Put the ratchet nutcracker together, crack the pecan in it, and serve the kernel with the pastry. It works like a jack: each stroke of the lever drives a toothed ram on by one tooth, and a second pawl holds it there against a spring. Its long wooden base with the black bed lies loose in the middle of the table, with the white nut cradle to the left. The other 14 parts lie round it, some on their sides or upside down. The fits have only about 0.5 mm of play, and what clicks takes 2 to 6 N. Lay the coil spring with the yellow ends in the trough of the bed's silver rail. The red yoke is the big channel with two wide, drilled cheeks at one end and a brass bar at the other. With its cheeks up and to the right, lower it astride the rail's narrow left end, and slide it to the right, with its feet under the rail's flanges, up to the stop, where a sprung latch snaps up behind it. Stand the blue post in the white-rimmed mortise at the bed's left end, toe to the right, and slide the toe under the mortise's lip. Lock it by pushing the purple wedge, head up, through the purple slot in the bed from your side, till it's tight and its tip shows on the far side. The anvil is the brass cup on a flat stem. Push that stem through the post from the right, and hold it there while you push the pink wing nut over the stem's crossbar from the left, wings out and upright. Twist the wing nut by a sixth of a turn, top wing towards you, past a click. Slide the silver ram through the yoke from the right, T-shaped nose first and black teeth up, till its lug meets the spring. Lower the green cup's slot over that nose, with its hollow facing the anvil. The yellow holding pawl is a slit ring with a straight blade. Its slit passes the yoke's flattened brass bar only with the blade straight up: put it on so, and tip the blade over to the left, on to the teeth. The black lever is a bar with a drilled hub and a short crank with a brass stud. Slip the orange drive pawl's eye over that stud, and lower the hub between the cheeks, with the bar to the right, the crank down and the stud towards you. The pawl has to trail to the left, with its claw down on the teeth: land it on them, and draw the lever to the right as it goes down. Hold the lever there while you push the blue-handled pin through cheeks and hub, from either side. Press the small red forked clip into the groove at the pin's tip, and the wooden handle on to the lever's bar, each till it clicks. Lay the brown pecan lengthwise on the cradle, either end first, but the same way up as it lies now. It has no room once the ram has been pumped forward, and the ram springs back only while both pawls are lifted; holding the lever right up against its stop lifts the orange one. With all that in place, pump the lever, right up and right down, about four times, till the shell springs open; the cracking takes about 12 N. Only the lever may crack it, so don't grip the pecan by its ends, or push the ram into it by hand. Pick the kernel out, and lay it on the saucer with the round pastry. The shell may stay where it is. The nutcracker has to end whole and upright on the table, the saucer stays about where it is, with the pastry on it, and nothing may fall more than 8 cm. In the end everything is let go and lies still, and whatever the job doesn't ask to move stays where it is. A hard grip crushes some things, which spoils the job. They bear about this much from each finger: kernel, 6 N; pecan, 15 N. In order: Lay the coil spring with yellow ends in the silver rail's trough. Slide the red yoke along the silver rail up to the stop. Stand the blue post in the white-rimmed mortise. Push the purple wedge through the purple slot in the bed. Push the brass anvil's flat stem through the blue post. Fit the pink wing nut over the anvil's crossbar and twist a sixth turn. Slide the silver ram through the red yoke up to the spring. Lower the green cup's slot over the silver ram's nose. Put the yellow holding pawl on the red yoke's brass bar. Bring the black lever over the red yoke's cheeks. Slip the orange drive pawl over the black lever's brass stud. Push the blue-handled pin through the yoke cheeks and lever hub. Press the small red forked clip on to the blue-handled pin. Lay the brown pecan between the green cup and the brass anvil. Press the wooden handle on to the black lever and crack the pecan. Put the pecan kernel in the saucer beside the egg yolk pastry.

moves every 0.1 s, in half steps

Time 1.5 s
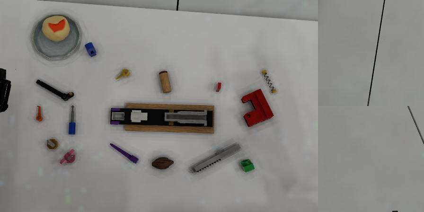C578 R586679319493471596596524515062e578654224 L418690308501488599599489497063e429655220

L500498502e498500500
L498490506502500502500e490498499
L497482512504500504500e480494499
L499476518506500504500e466490498
L501472520506500504500e454484494
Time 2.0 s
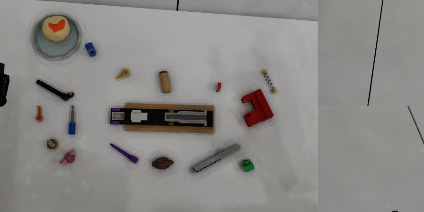C578 R586679319493471596596524515062e578654224 L418686311502484599599491496063e426654220

L501474518e437478489
L499482512e429472486
L492494504492498500500e437470489
L500504498488500501500e443470491
L503516490484500501500e447468491
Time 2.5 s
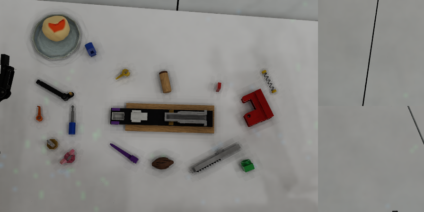C578 R586679319493471596596524515062e578654224 L421684312503488599599491496063e413648218

L503524482480498501500e454468492
L509530476478500499500e456468492
L503530472478500499500e462470494
L503530472480500501500e468474494
L501524478482500501500e476480495
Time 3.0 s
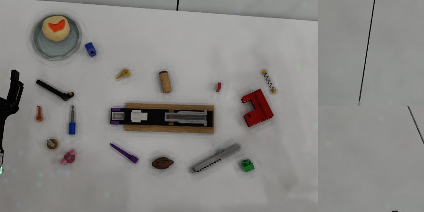C578 R586679319493471596596524515062e578654224 L424691306503506600599490498063e404641217

L499516484488500501500e484486497
L496506492e494494498
L498502498
hold
hold
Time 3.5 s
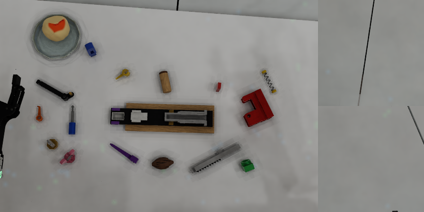C578 R586679319493471596596524515062e578654224 L424692305503509600599490498063e402640216

hold
R502504502
R502508502
R502506502
hold
hold
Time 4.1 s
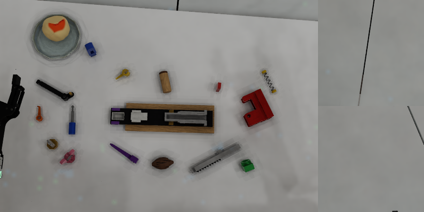C578 R586679319493472596596524514062e578654225 L424692305503510599599490498063e402640216

hold
R500502500500500500500e502498502
R500506500498500500500e508496504
R500510500496500498500e516494505
R500514500494500498500e522490509
R498518500492500498500e533486514
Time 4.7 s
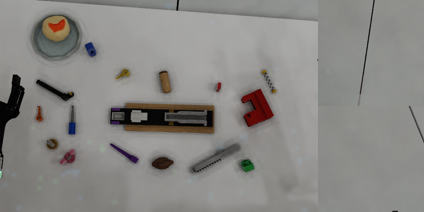C578 R586682319493476597596524513062e581653225 L424692305503510599599490498063e402640216

R498520498490500499500e543480518
R498514496490498499500e545476520
R500508496492498498500e541476516
R500508494490500499500e539476514
R496504492490500499500e541470516
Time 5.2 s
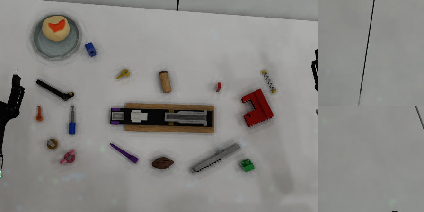C578 R584687317492486599596524511062e591647230 L424692305503510599599490498063e402640216

R496496492490500499500e541468516
R495492490492500498500e537468516
R493488490492498498500e533470514
R493488490492500498500e531470512
R496484492494500498500e527472511
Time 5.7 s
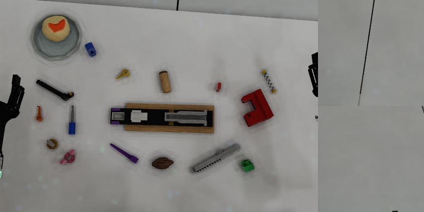C578 R582685315492494599597524509062e600639233 L424692305503510599599490498063e402640216

R496484492496500500500e520476507
R498486494496500500500e516482505
R498492496e510488503
R500494500e504496502
hold
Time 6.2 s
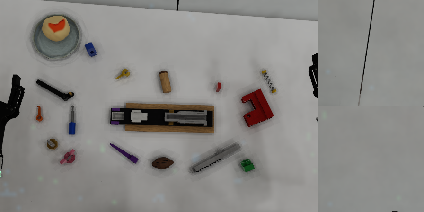C578 R582684314492497600597524509062e603635234 L424692305503510599599490498063e402639216

hold
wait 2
R489508489486500497500 L514506493486500503500
R481516477470500494500 L529510484470500504500
R480520471462500494500 L533512482464502504500
R483518473464500494500 L527514481464502504500
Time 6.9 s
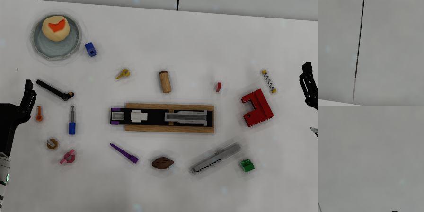C578 R577687309492517598598521504062e608627238 L431694302503529596600493499063e396632216

R481520473464500494500 L527512483464500504500
R480520471462500492500 L529512482464500504500
R480520471462500494500 L533512484466502502500
R480520471464500494500 L535514482464502502500
R478520471464500494500 L535512484464502502500
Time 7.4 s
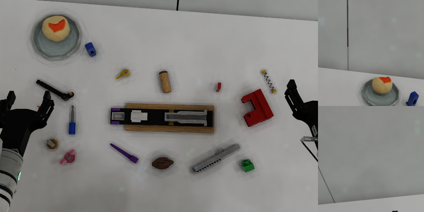C578 R571692301494549587599516498062e610614245 L439698297503558581600497499063e391624222

R476520471462498494500 L537510484464502502500
R477518473464498494500 L533510484466502502500
R479518473464500494500 L535510484466502502500
R476518471464498494500 L533508486468506500500
R474518471464498494500 L535506488472510493500
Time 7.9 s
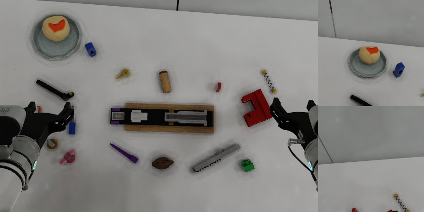C578 R565698293497575566599509495062e604601255 L448701292505580559600496497063e393618238

R474518471464498494500 L524506491472506499500
R472516469462498496500 L514502493470500506500
R477514475466498496500 L524502493474500507500
R483508483476500497500 L526504493480502507500
R485508485480500497500 L528506491484502505500
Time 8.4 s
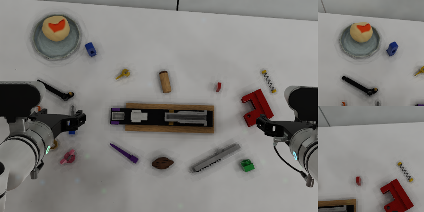C578 R560702286499591541600503495062e594586263 L454703289503592540600499496063e399610254

R489506489486500499500 L520502495490500505500
R489506491488500499500 L516502493490500503500
R493508486486500497500 L516504495488502501500
R491508488486500499500 L514504495488502501500
R489508487486498499500 L514502497488500501500
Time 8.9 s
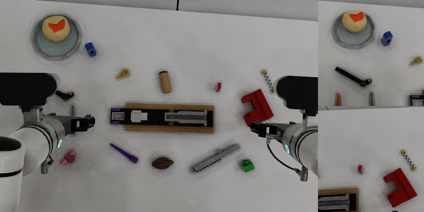C578 R558703283501595530600501495062e588581265 L457704287501596530600500496063e404608260

R491508486486500499500 L514502495488502501500
R491506488488500499500 L514500497490502501500
R496504494494500498500 L506500500
R498502496
R500502496
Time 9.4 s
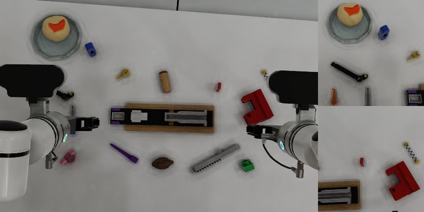C578 R556704282501597524600500495062e583578266 L459704286501597524600500495063e406605262

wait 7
R501508512498516502500
R501514522496532502500
R498514530498538500500
R493514526498536502500
R493514526498536502500
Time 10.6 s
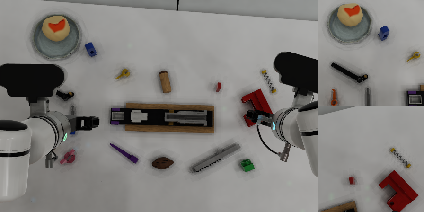C578 R557707287507597521595500467062e579581268 L459704287501597524600500495063e406605262

R495516526498538500500
R493516526498538500500
R493516526498538500500
R495516526500538500500
R495518524500538500500
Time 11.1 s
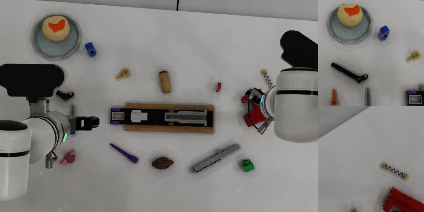C578 R557711295514598517578500437062e573586271 L459704287501597524600500495063e406605262

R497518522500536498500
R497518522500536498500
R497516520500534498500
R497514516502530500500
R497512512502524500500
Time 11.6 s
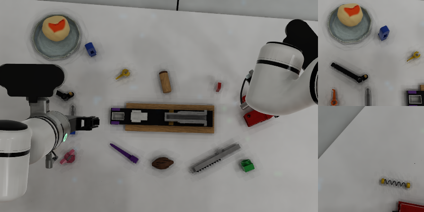C578 R556714301520597513556500417062e569593272 L459704287501597524600500495063e406605262

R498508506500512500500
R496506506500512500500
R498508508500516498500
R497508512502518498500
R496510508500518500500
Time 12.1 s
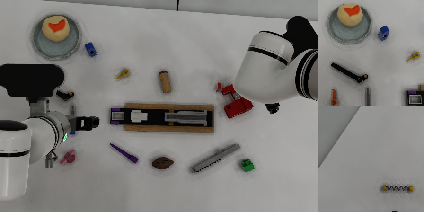C578 R556716304523597511544500410062e566597272 L459704287501597524600500495063e406605262

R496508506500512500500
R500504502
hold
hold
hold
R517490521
